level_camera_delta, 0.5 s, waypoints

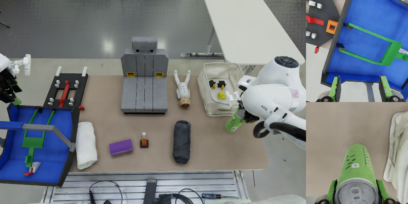R 430 729 412, 0 100 0, -6 0 100, 55. L -493 569 393, 2 100 -2, 34 -2 -94, 56. Camera 897, 2 83 55, 100 -3 0

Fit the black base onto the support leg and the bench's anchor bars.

R499479499500500500460 L500543564500469501499
